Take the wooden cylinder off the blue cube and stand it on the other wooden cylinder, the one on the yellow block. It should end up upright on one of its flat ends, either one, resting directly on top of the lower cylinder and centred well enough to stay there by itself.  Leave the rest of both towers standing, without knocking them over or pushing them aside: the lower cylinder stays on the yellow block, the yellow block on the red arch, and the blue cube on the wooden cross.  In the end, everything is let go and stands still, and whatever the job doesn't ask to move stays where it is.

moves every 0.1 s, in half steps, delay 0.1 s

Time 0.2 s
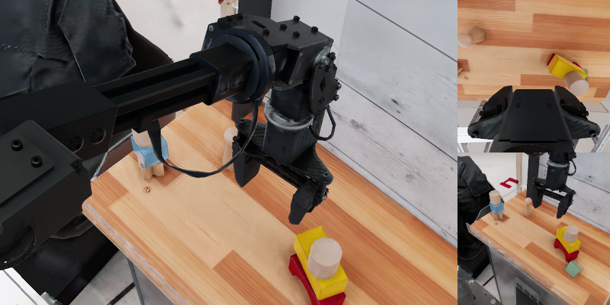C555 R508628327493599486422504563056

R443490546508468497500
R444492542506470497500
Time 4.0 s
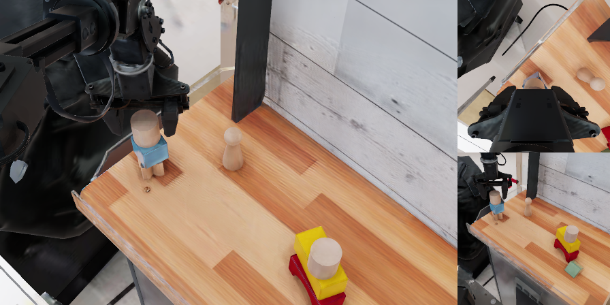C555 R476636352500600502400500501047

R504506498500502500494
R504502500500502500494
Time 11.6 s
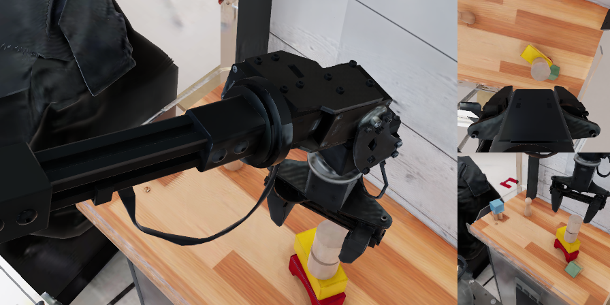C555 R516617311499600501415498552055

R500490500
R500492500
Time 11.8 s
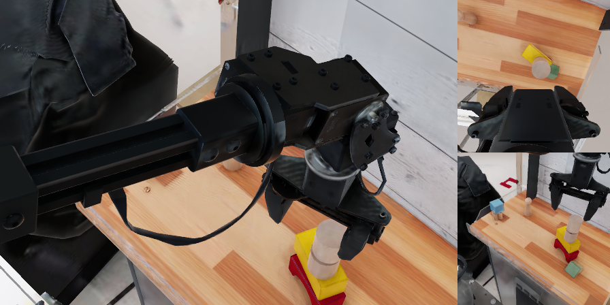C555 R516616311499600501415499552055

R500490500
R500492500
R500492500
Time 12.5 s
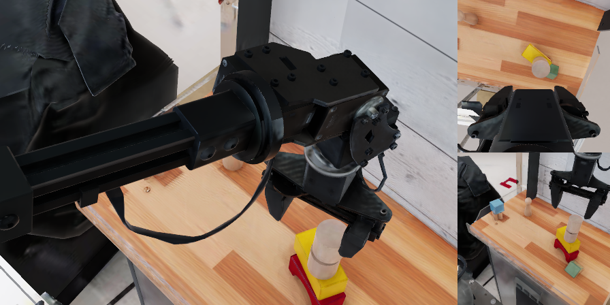C555 R516615311500600501415499552055

hold
hold
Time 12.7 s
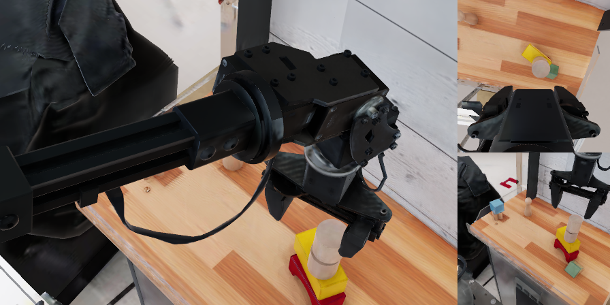C555 R516615311500600501415499552055

hold
hold
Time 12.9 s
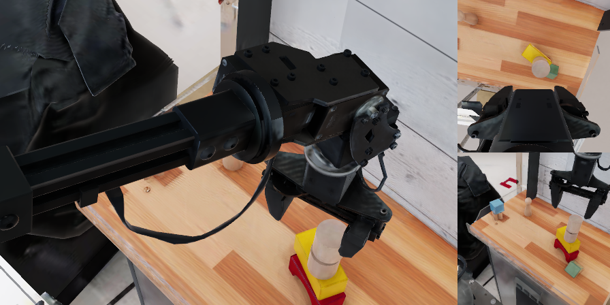C555 R516615311500600501415499552055

hold
hold
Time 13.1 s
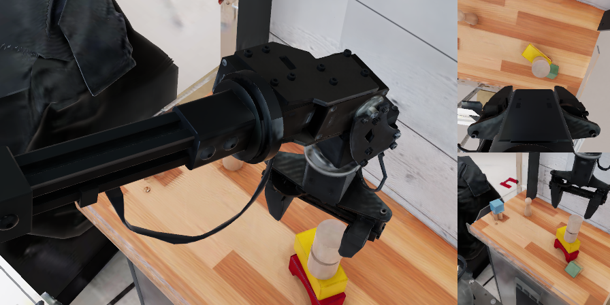C555 R516615311500600501415499552055

hold
hold
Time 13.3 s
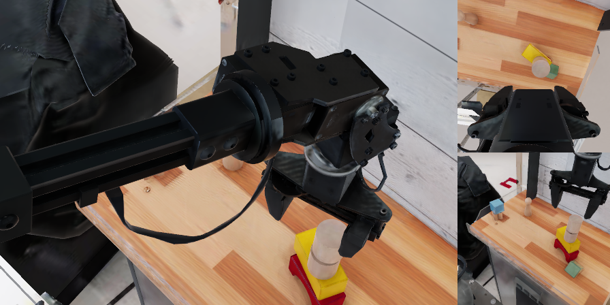C555 R516615311500600501415499552055

hold
hold
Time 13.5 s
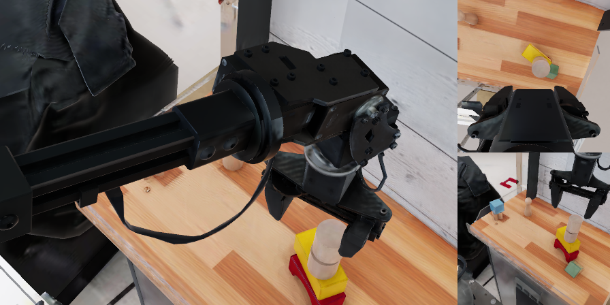C555 R516615311500600501415499552055

done
